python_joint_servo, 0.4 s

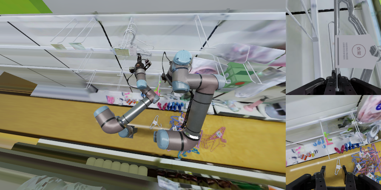R joints 92 -86 43 -57 -91 -161, 454 -133 1304, 17 0 -99, -28 -96 -5, 41. L joints 48 -84 86 -187 -36 -259, 666 137 1379, 98 20 4, -2 -12 99, 6. Camera 81 2 1898, 37 10 -92, 11 -99 -6
right.servo_j([1.604, -1.507, 0.759, -0.998, -1.585, -2.818])
right.gripper.move(0.041)
left.servo_j([0.829, -1.462, 1.497, -3.256, -0.624, -4.518])
left.gripper.move(0.006)

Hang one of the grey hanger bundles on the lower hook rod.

left.servo_j([0.817, -1.460, 1.493, -3.240, -0.610, -4.580])
left.gripper.move(0.000)
